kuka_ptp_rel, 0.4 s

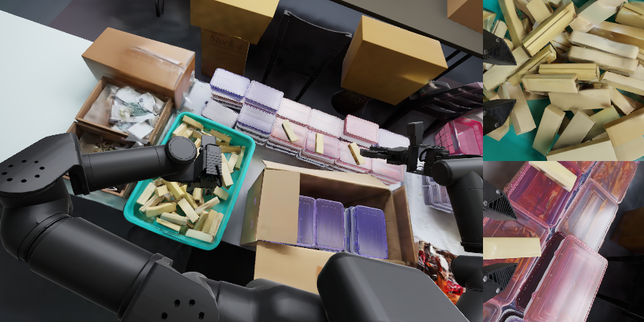R joints -67 -50 59 -72 -52 58 30, 627 -310 184, 41 36 -84, 55 -83 -9, 55. L joints -93 81 -115 -129 161 22 80, 244 306 145, -15 11 -98, 28 -95 -15, 45. Camera 100 232 916, 37 -5 -93, 28 -95 16

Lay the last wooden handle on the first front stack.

R: GRIP(56.4)
L: PTP_REL {A1 2.59, A2 -1.63, A3 -2.12, A4 2.43, A5 -4.23, A6 -0.66, A7 -4.24}
L: GRIP(46.1)
